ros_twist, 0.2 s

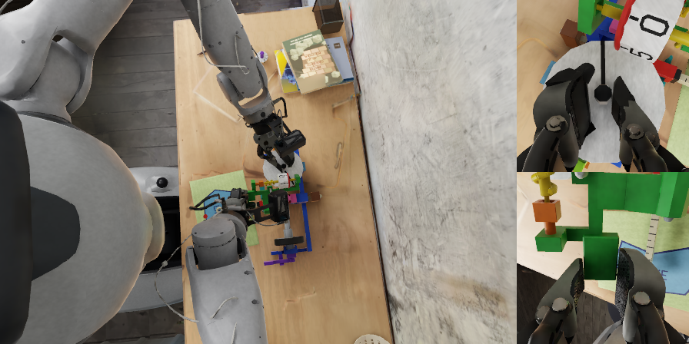R 284 61 158, 22 47 -86, 3 -88 -47, 26. L 393 137 139, 35 -74 -58, -90 -43 1, 13. Camera 310 -26 949, 2 19 -98, 99 -10 0

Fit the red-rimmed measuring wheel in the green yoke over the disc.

right_twist: {linear: {x: -0.003, y: 0.009, z: -0.021}, angular: {x: -0.52, y: -0.02, z: -0.01}}
right_gripper: {position: 0.000}
left_twist: {linear: {x: -0.002, y: 0.005, z: 0.007}, angular: {x: 0.00, y: 0.00, z: 0.00}}
left_gripper: {position: 0.030}
